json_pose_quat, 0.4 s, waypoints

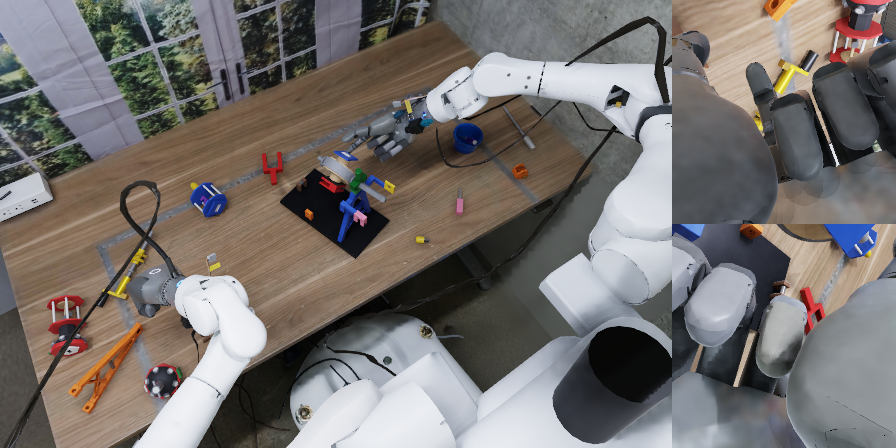R 560 -125 200, -2 95 -30, -25 29 92, 86, tips -72 -105 237, -71 -209 236, -24 -130 145, -1 -129 144, 15 -131 138. L 458 382 140, -13 27 -96, 81 58 5, 31, tips -56 148 222, -56 188 221, -26 152 124, -7 162 127, 13 158 114. Camera -15 290 1093, 42 -27 -87, -54 -84 0
{"right": {"position": [0.560, -0.125, 0.200], "rotation": [0.070, -0.108, 0.800, 0.586], "gripper": 0.086, "thumb": [-0.072, -0.105, 0.237], "index": [-0.071, -0.209, 0.236], "middle": [-0.024, -0.130, 0.145], "ring": [-0.001, -0.129, 0.144], "little": [0.015, -0.131, 0.138]}, "left": {"position": [0.458, 0.382, 0.140], "rotation": [0.118, -0.446, -0.882, -0.090], "gripper": 0.031, "thumb": [-0.056, 0.148, 0.222], "index": [-0.056, 0.188, 0.221], "middle": [-0.026, 0.152, 0.124], "ring": [-0.007, 0.162, 0.127], "little": [0.013, 0.158, 0.114]}}

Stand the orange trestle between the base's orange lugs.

{"right": {"rotation": [0.069, -0.108, 0.800, 0.586], "gripper": 0.088}, "left": {"position": [0.413, 0.490, 0.089], "rotation": [0.112, -0.316, -0.936, -0.109], "gripper": 0.034}}
